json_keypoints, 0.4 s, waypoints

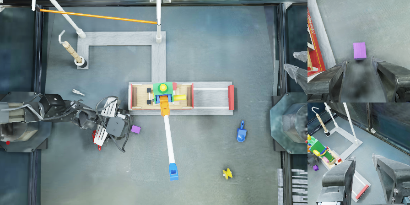R 125 -276 352, 55 71 -44, 73 -66 -15, 27. L -15 103 22, -21 -67 -71, -96 30 1, 38. Camera -3 4 857, 8 2 -100, 1 -100 -2
{"right": {"points": [58.8, -360.9, 405.6, 107.8, -260.7, 355.7, 141.9, -291.6, 348.8]}, "left": {"points": [9.9, 183.2, 107.7, -43.4, 111.9, 22.1, 12.5, 94.6, 21.7]}}

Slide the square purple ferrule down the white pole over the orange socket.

{"right": {"points": [58.7, -361.0, 405.7, 107.7, -260.8, 355.8, 141.7, -291.5, 348.9]}, "left": {"points": [4.4, 166.5, 96.8, -49.3, 95.0, 11.5, 7.3, 76.8, 11.8]}}
